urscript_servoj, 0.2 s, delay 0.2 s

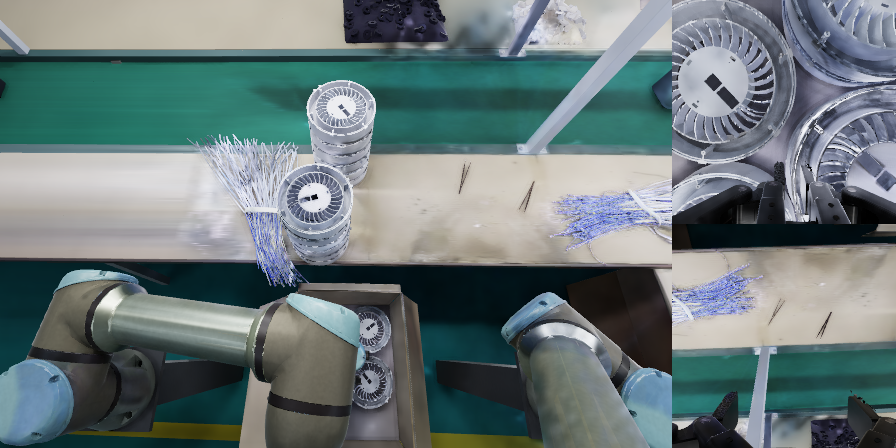R joints 44 -127 112 -95 -71 -40, 368 -526 513, 45 1 -89, 4 100 3, 88. L joints -8 -11 106 -186 -90 -95, 68 -28 -300, 0 0 -100, 3 100 0, 16. Camera 77 -3 867, 36 2 -93, 1 -100 -1
servoj([0.7632, -2.2155, 1.9504, -1.6513, -1.2376, -0.6933]) # right
rq_move(0) # right
servoj([-0.1370, -0.1894, 1.8585, -3.2525, -1.5689, -1.6607]) # left
rq_move(210) # left

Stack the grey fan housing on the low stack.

servoj([-0.1365, -0.1776, 1.8484, -3.2553, -1.5689, -1.6602]) # left
rq_move(211) # left
